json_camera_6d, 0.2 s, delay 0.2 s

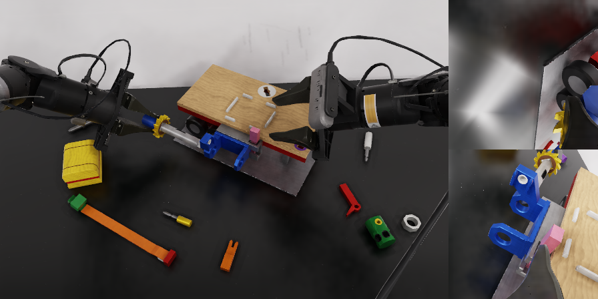R 88 -50 592, -82 6 56, 13 -95 30, 55. L -139 -53 688, 75 21 63, 37 -92 -13, 21. Camera 567, -3 -62 -78
{"right": {"position": [0.088, -0.050, 0.592], "rotation": [-0.551, -0.316, -0.772, 0.128, -0.947, 0.296], "gripper": 0.055}, "left": {"position": [-0.139, -0.053, 0.688], "rotation": [-0.553, -0.333, 0.764, 0.372, -0.919, -0.131], "gripper": 0.021}}

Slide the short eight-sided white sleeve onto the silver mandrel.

{"right": {"position": [0.088, -0.050, 0.592], "rotation": [-0.552, -0.313, -0.773, 0.126, -0.948, 0.293], "gripper": 0.056}, "left": {"position": [-0.128, -0.047, 0.684], "rotation": [-0.562, -0.328, 0.760, 0.366, -0.922, -0.127], "gripper": 0.000}}
